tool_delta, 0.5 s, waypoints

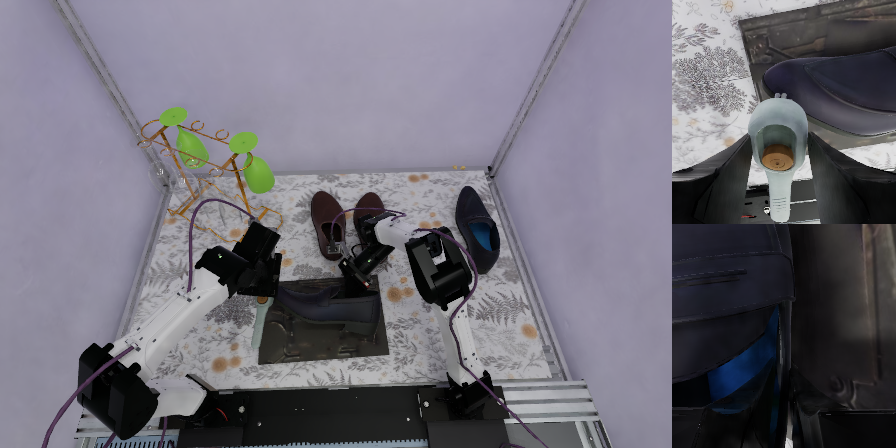R 26 932 387, -69 52 -50, 15 78 61, 9. L -179 815 366, 6 90 42, 99 -2 -10, 42. Camera 973, 0 83 56, 100 0 0

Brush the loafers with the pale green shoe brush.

R495502498498497501491 L502502494496502502458
